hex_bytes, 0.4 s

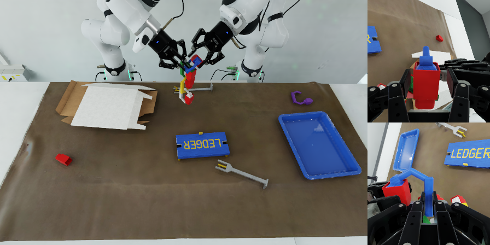R 19 560 659, 70 68 -20, -71 63 -31, 14. L 54 534 666, -70 53 -47, -68 -69 24, 55. Camera 876, 2 82 58, 100 -2 0

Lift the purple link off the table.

7ED7F480380A7EE808FF57D07195828627C0818AF6
